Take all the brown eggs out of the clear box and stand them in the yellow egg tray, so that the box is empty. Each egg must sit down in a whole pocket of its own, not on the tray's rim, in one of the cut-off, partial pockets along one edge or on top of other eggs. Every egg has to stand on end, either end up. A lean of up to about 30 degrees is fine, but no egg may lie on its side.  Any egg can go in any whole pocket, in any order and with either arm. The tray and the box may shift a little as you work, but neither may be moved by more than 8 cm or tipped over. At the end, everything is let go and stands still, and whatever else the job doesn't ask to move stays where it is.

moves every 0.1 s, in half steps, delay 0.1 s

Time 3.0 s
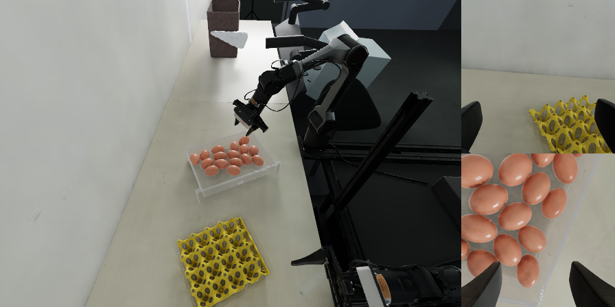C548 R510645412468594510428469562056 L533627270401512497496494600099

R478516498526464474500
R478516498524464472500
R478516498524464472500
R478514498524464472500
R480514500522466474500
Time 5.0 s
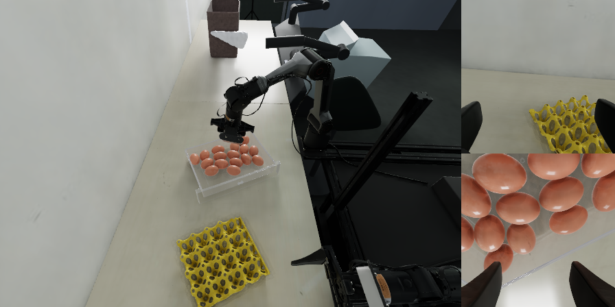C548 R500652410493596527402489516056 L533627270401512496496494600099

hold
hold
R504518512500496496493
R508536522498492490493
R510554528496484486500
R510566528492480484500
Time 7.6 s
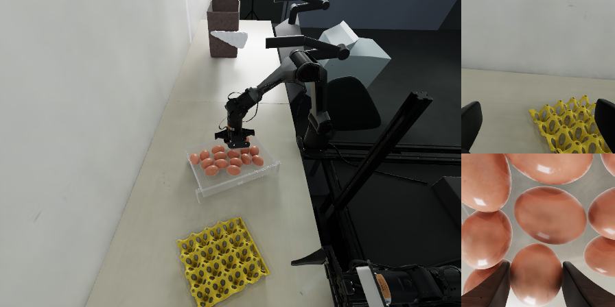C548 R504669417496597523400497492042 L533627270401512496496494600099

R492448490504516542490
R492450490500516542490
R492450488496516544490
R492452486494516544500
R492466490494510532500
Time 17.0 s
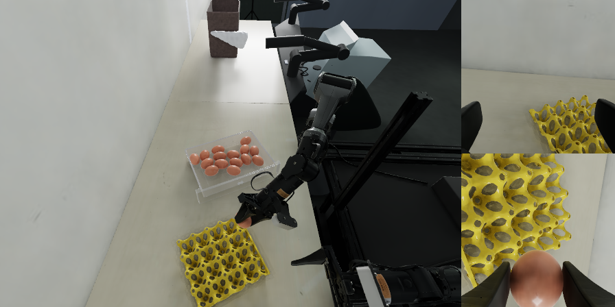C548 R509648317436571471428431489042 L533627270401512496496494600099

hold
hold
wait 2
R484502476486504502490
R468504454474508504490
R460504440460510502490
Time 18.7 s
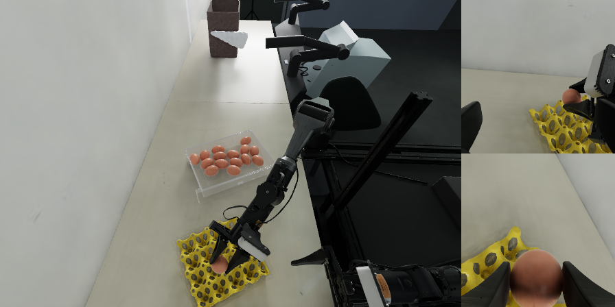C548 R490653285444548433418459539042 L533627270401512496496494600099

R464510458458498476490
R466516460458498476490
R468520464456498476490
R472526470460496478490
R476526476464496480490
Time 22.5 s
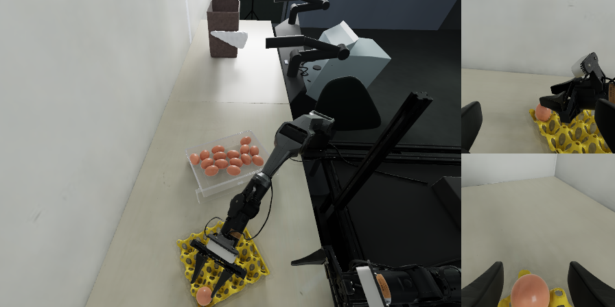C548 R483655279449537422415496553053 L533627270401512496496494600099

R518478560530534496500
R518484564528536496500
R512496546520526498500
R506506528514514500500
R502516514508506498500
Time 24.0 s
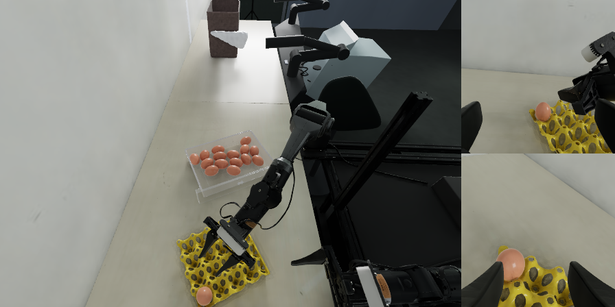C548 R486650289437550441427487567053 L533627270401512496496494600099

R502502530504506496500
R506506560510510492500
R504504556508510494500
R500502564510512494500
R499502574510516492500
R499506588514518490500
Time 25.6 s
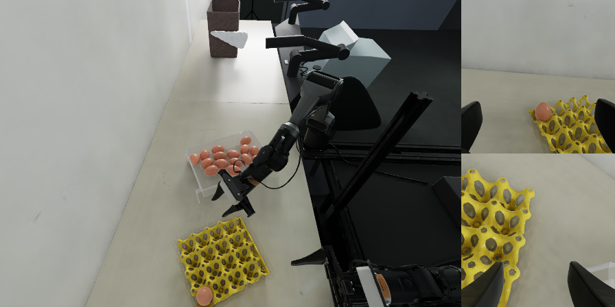C548 R491653333436573476447481582053 L533627270401512496496494600099

R502508564508514490500
R504508566508516488500
R505508572508516486500
R507508586510520484500
R507510592510524480500
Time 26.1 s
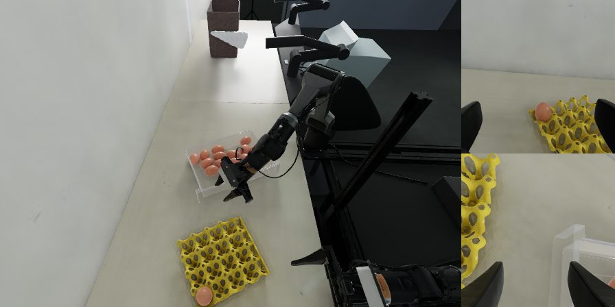C548 R493654349441580489456479587053 L533627270401512496496494600099

R507512594508526478500
R507510584506522480500
R509510584506524478500
R509510586504524476500
R509510574504522478500
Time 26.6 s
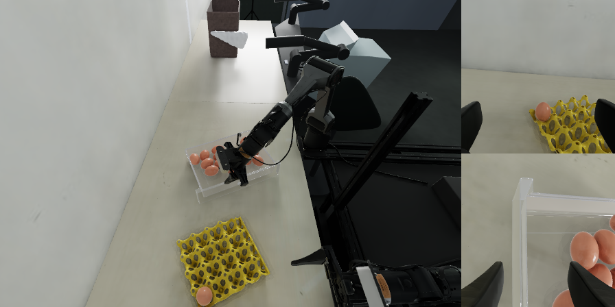C548 R495655369454589504470480593053 L533627270401512496496494600099

R509510574500522476500
R509512578498524474500
R508508560498520480500
R506506562496522478500
R504506566494524476500
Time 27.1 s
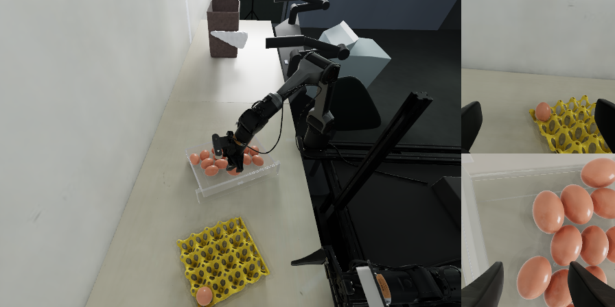C548 R497657383471595510483485597053 L533627270401512496496494600099

R503508574490528472500
R505512574486528468500
R507516568484528466500
R508520564482526466500
R506518540486516478500
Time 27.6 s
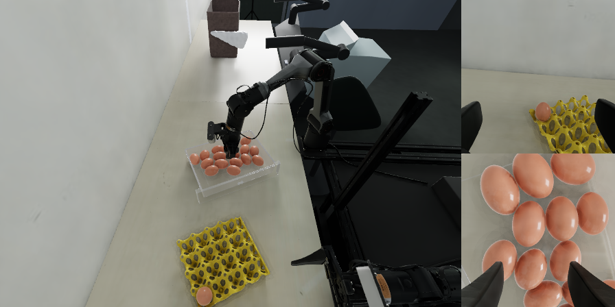C548 R498658397491599505500495600053 L533627270401512496496494600099

R504518534486514480500
R502516532484514480500
R502516532484514480500
R502516528486514482500
R500516524488510486500
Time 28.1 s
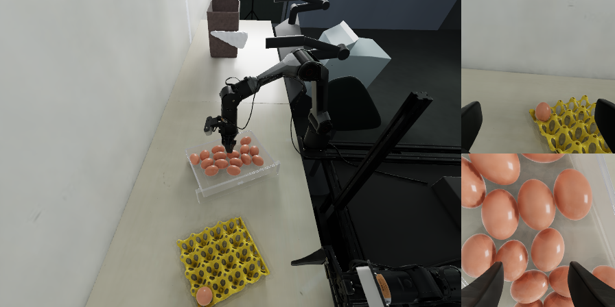C548 R500660404504600496510504599053 L533627270401512496496494600099

R500516520490508488500
R500514516490508490500
R498514516492508492500
R498514516492508492500
R498514516492506492500
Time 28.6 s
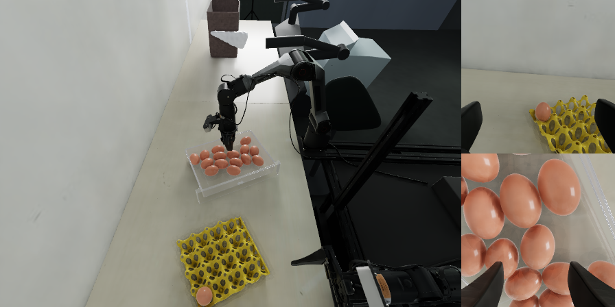C548 R500662408510599489517509598053 L533627270401512496496494600099

R498512510494504494500
R498510506496502496500
R496508502
R496506502
R496506502
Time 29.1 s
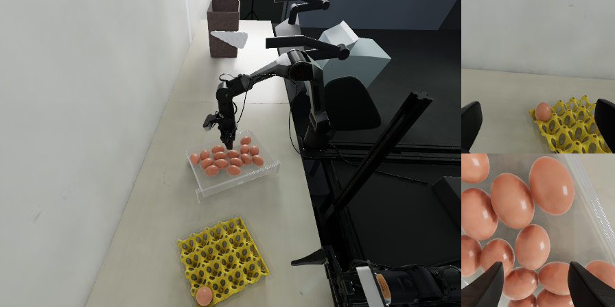C548 R500662409511599487518511598053 L533627270401512496496494600099

R496508500
R498506500
R498504500
hold
hold
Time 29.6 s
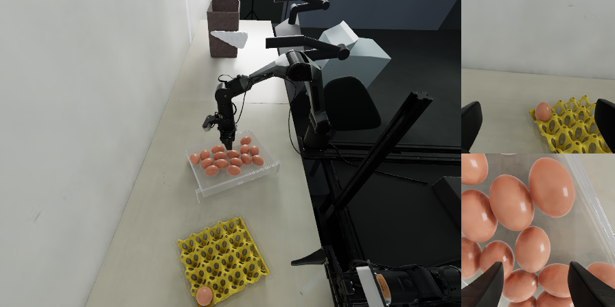C548 R500663409512598487519511598053 L533627270401512496496494600099

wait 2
R506520496498504496500
R508538494498508490500
R512554492498512488500
R512564490498514486500
R510556492498512490500
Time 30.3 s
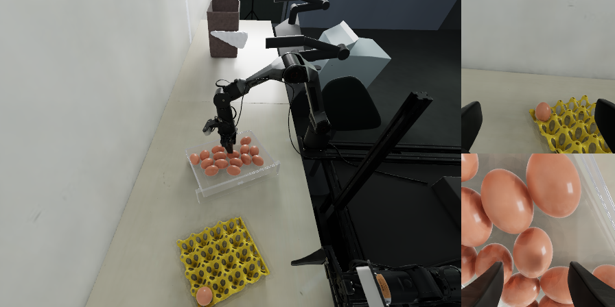C548 R502671408519597484524511597053 L533627270401512496496494600099

R506548492500508492500
R506534494500506494500
R504526496502504496500
R502518496502502498481
R500512496502502500481
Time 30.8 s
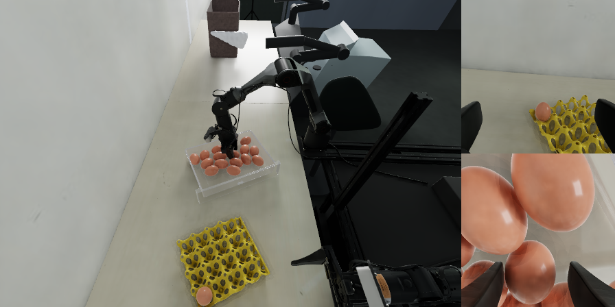C548 R503676407523596484526510596044 L533627270401512496496494600099

R500506496502502500490
R498504498502502502493
R496486498504502508493
R494466500506500516493
R494446498512496526490
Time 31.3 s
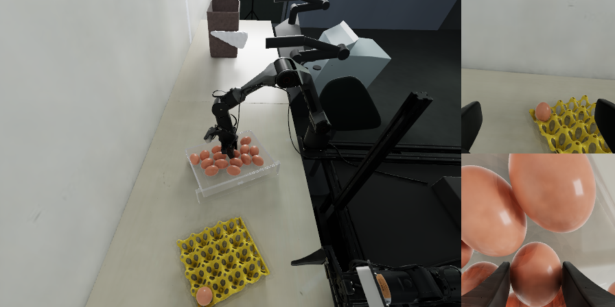C548 R503674407519597484526510596042 L533627270401512496496494600099

R492432498518492536490
R492432496522490540490
R492436494522488542504
R492440490520486544500
R492442486518484544490
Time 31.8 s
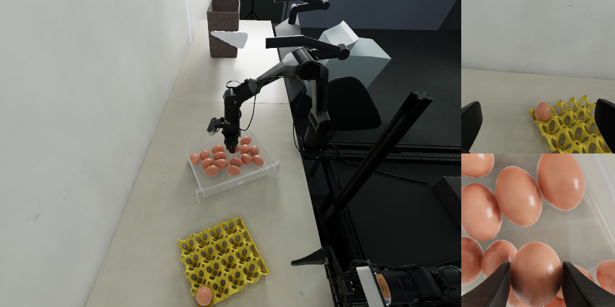C548 R503662405495600498516503599042 L533627270401512496496494600099

R492458490512490532490
R492476496508496518504
R494488500504498510500
R496492502502500506490
R496492502502500506490
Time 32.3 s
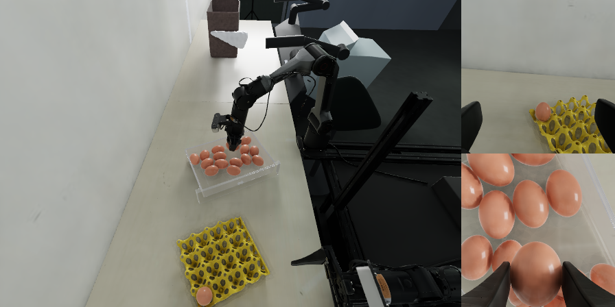C548 R502659404486599501512500599042 L533627270401512496496494600099

R496490502500500506504
R496492502
R498496500500498504490
hold
R500500500500498500504
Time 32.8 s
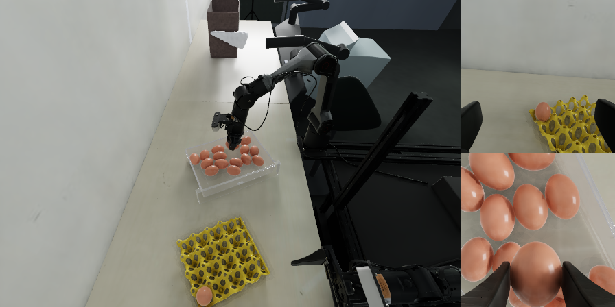C548 R502658404484599501512501599042 L533627270401512496496494600099

hold
R500500500500500500490
R494496470502490506490
R488494440504480512504
R486496442504480512500
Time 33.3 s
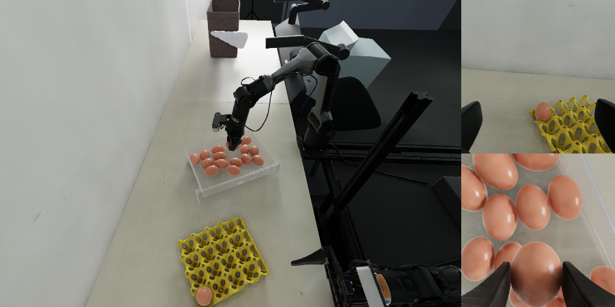C548 R501657398481598501505499600042 L533627270401512496496494600099

R482494436502480516490
R479494430502478518490
R479494428502478518504
R477496422502478520500
R475498418500478520490
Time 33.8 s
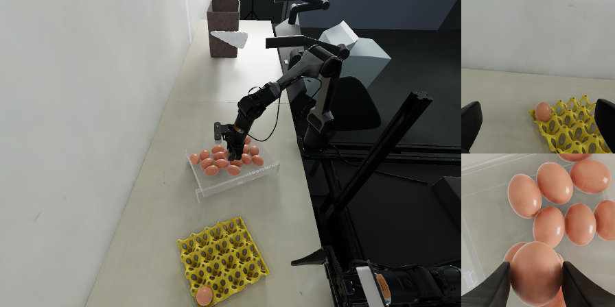C548 R498656384469595499488497599042 L533627270401512496496494600099

R475498420500478520490
R475498416498478522504
R475498414498478522500
R475498414496478522490
R475498412494478522490
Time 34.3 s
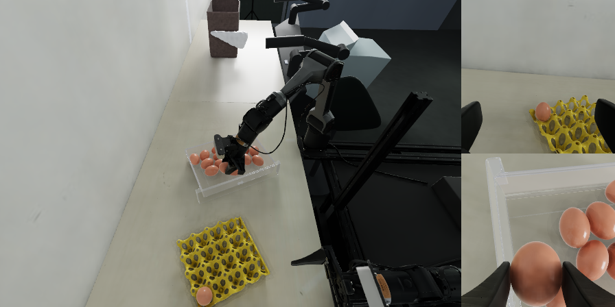C548 R495655367456589491472495596042 L533627270401512496496494600099

R475498410492478522504
R473498408492478522500
R475498408490478522490
R475498408490478520490
R477498408488478520504
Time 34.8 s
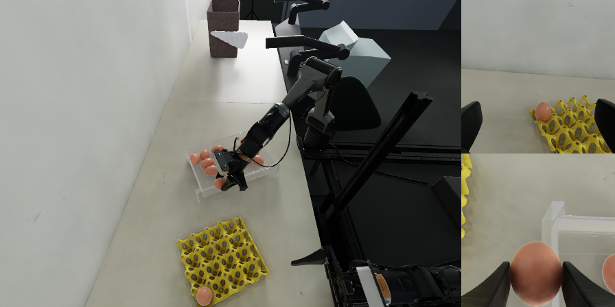C548 R491655351447582480458495591042 L533627270401512496496494600099

R477496406486478520500
R477496404484476520490
R477496406484476518490
R479496406482476518504
R479496406482476518500
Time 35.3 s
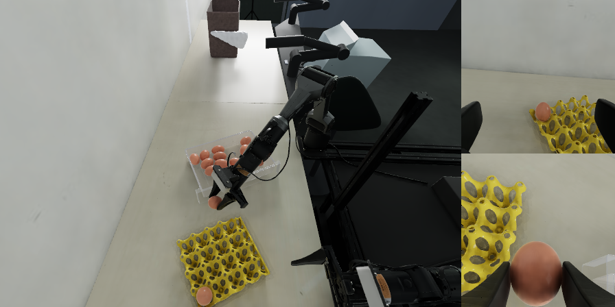C548 R487655333441572463444497583042 L533627270401512496496494600099

R481498412482478516490
R481498412482476518490
R481500410480476518504
R485500418480478516500
R485502416478476516490
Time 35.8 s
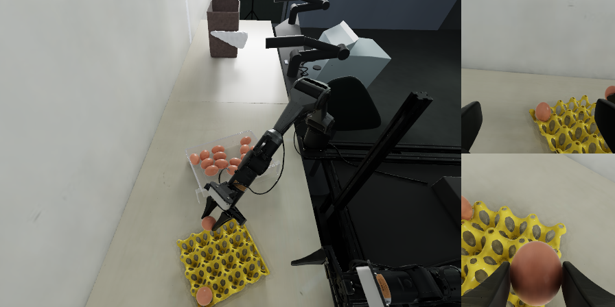C548 R483655314442559443430499571042 L533627270401512496496494600099

R485504412478474520490
R487502426480480518504
R487506426478478518500
R485508422476474518490
R488504436480478514490
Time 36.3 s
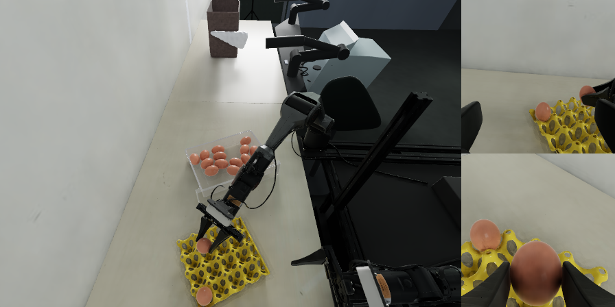C548 R481658299447544428420500559042 L533627270401512496496494600099

R490512444480478512504
R488514452480480510500
R486516456480482510490
R488512470486486508490
R490512480490490504504
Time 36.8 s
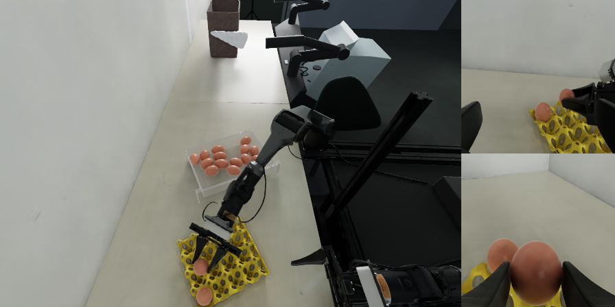C548 R480662289456532416411499546042 L533627270401512496496494600099

R490512484492494502500
R490512486492496502490
R492514488494496502490
R492512492494498502504
R492510494
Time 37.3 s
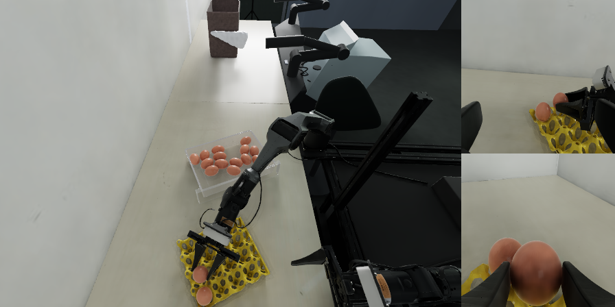C548 R479666286458529414410499543042 L533627270401512496496494600099

R492512496496500500490
R492510496
R492504498496500500504
R492500498
R494496498496500500490
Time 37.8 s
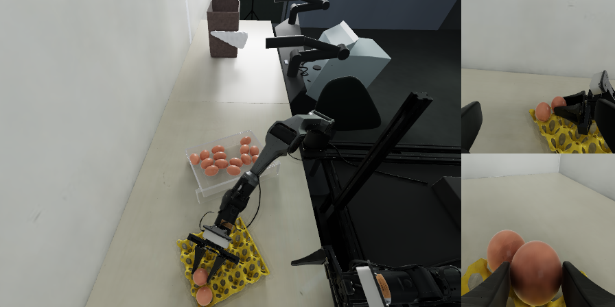C548 R479668286459529414410499543042 L533627270401512496496494600099

R494496500
R494496500496500500504
R494496500
R494498500498500500490
R494500502
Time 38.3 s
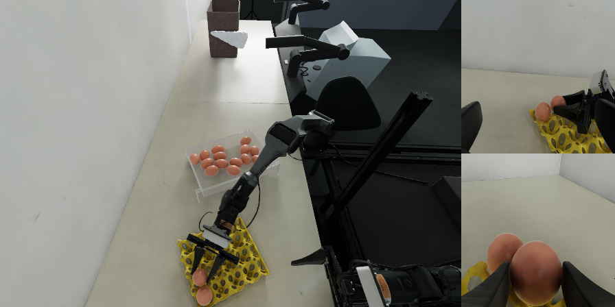C548 R479667285459528413410499543042 L533627270401512496496494600099

R496502502500502500504
hold
R500502500500500500490
hold
R500500500500500500504
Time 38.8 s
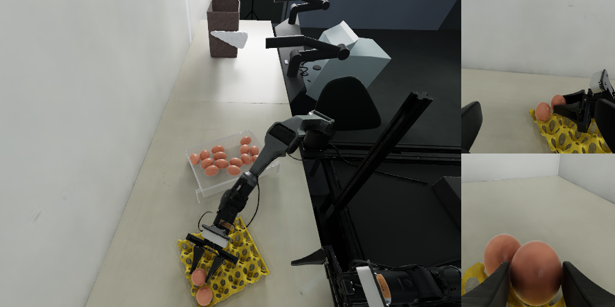C548 R478667285459528413410500543042 L533627270401512496496494600099

hold
R500498500500500500514
R500498500500500500513
R500496500500500500508
R500496500
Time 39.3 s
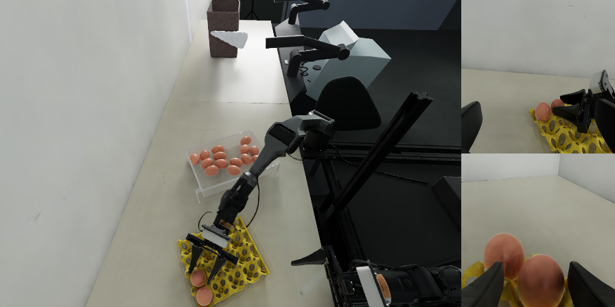C548 R478667285459528413410500543054 L533627270401512496496494600099

R502478506502504500500
R506460514506508500500
R510446528514516498500
R512442538522524498500
R518448544528528496500
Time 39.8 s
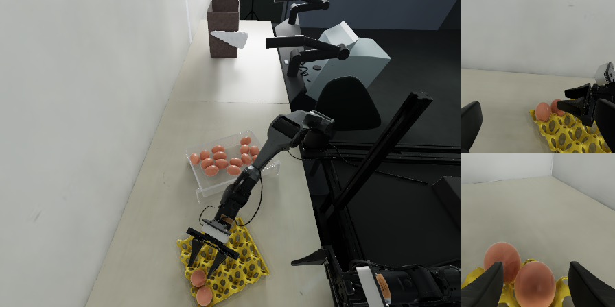C548 R479658290451534420414497551054 L533627270401512496496494600099

R520456550532528492500
R522466556532526488500
R524470560534526486500
R518486544524518490500
R512498526514510494500
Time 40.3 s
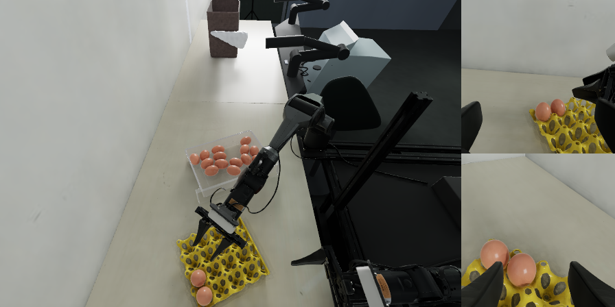C548 R482649299442549435422491563054 L533627270401512496496494600099

R508508512508504498500
R508512508506502498500
R506510508
R506508506
R506506506
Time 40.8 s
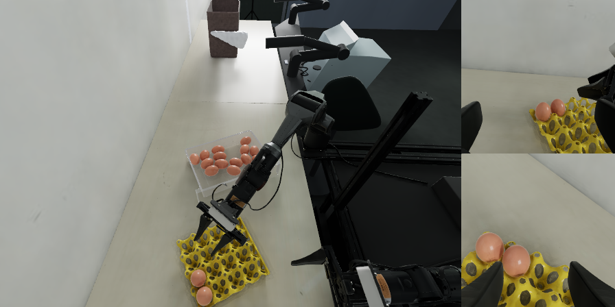C548 R482650300442552437423490563054 L533627270401512496496494600099

R504500502
hold
hold
hold
hold
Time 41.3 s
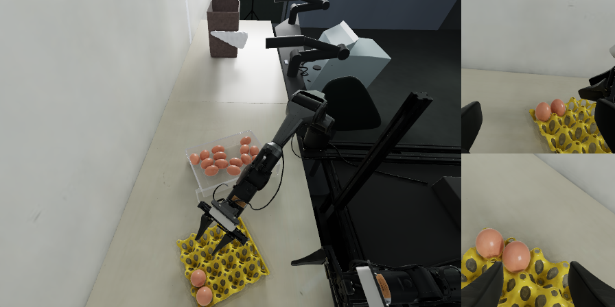C548 R483650301442552437423490563054 L533627270401512496496494600099

R506502530508502500500
R514506558518504498500
R514506558518504498500
R512508566522504498500
R509510578524504500500
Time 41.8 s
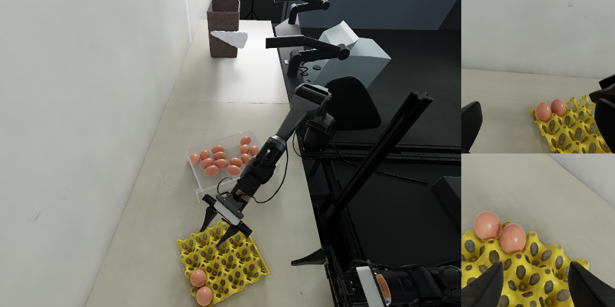C548 R487650310442559444424484562054 L533627270401512496496494600099

R511512590530506500500
R507510568520506498500
R507510568522504500500
R511510574526502500500
R513512588530502500500
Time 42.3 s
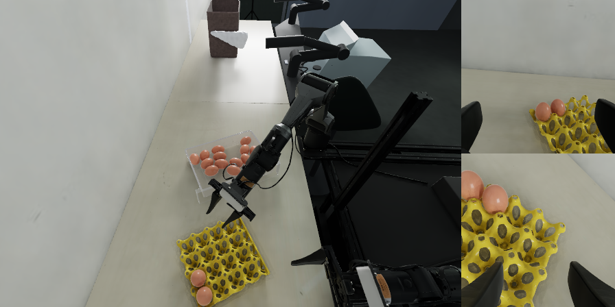C548 R490651323441567455425476562054 L533627270401512496496494600099

R507510568524502500500
R509510568522504498500
R513512576526504498500
R515512588530502498500
R509512568524502498500
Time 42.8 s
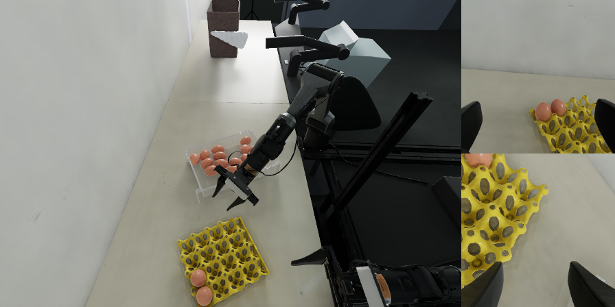C548 R493652338441574468426466558054 L533627270401512496496494600099

R509512570526500496500
R513512576528500494500
R517512590532500492500
R514512564522502494500
R514512566522502492500
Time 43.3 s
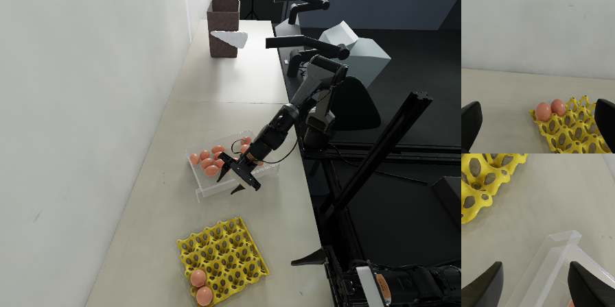C548 R496653354443580483425457550054 L533627270401512496496494600099

R515512572526502490500
R517514584530500488500
R521516590532500484500
R523516592532500480500
R521514584528500480500
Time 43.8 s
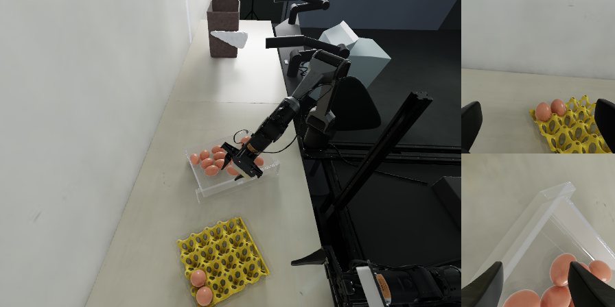C548 R500654370450586499421454541054 L533627270401512496496494600099

R523516584528500476500
R525518586528498472500
R523516574524498476500
R523516574522498472500
R523516578522498468500
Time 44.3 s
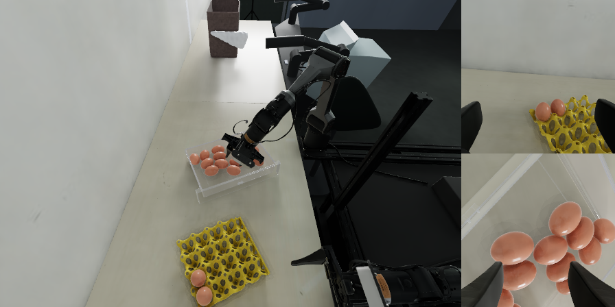C548 R503656384462591513415459533054 L533627270401512496496494600099

R520514560518498472500
R520514560516498468500
R520518562516498462500
R514518548512498468500
R518522548510498466500
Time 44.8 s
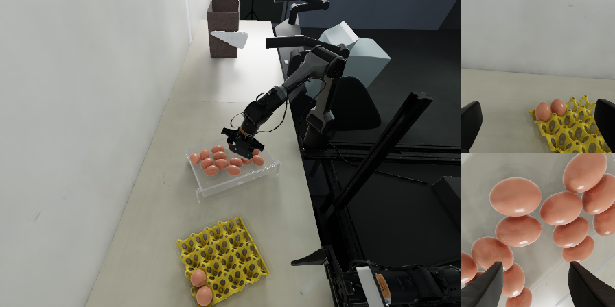C548 R507657398482595524407475528054 L533627270401512496496494600099

R516522544506498466500
R516522542504498466500
R514522536502500468500
R512520528500500474500
R510518522500500478500
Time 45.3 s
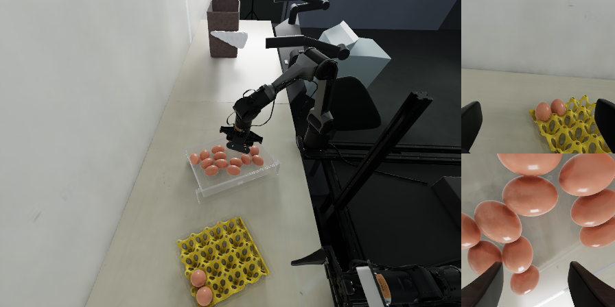C548 R510659406499596527404491527054 L533627270401512496496494600099

R510518518500500480500
R508518516500502482500
R508516516498502484500
R508516516498502484500
R508514514498500484500
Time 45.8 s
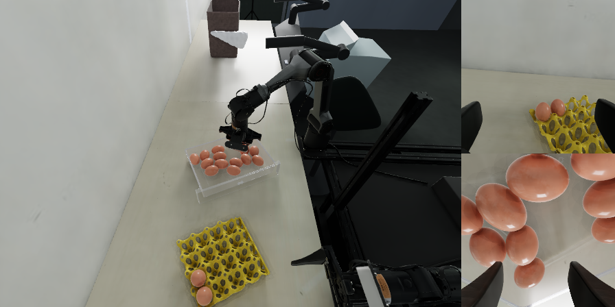C548 R511660410507596527404499528054 L533627270401512496496494600099

R506514508500500488500
R506512502500500492500
R504510500498500494500
R504510498498502494500
R504510498498502494500
R504510500498500494500
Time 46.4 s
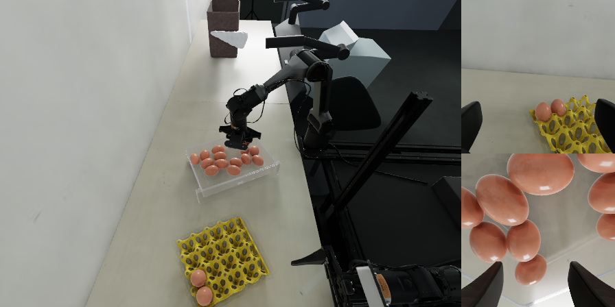C548 R511661410509596528404502528054 L533627270401512496496494600099

R502508500
R502506500
hold
hold
hold
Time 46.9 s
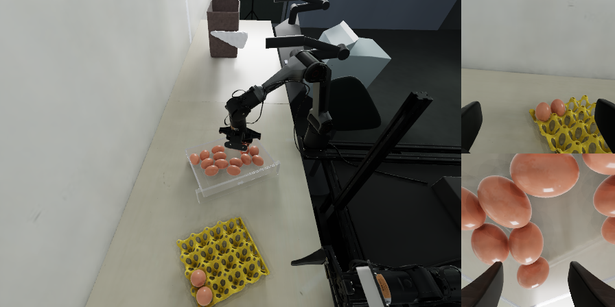C548 R511662410511596527404504527053 L533627270401512496496494600099

hold
R504520504502500498495
R510540510504498496495
R512552512504498496500
R510558514504498498500
R506550514504498498500
R502544514
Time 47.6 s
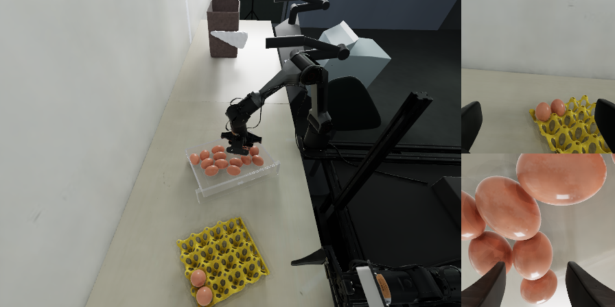C548 R514670412515595528404508526050 L533627270401512496496494600099

R502534512504500498500
R502530512504500498500
R502524510504500498500
R504522508504502496500
R504516508504502498485
